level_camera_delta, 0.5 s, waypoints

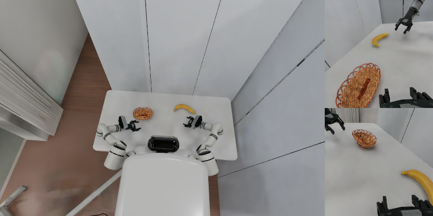R 230 1388 594, -57 67 48, 50 -18 85, 60. L -183 1381 551, 73 59 36, 36 13 -93, 52. Camera 1468, 1 89 46, 100 -2 0

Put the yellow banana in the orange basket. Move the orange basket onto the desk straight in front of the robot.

R517502558502518479500 L505502529511512524497
